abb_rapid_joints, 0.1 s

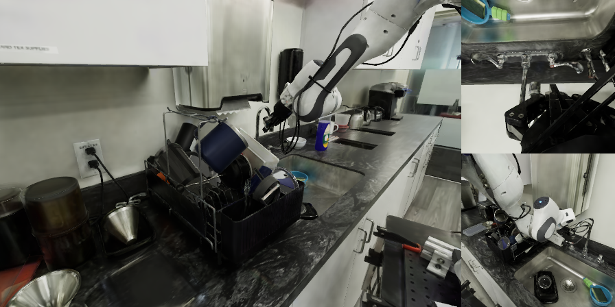R joints -43 26 16 -122 -16 188 1, 670 -293 211, 64 -19 -74, 28 96 0, 0. Camera 251 562 442, 55 -77 -34, -82 -58 -1
MoveAbsJ [-42.6,26.0,16.0,-121.6,-16.2,188.4,0.8], vmax, fine, tool0;
g_MoveTo 0.4;

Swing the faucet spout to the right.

MoveAbsJ [-43.0,26.1,16.3,-121.6,-16.2,188.5,0.7], vmax, fine, tool0;
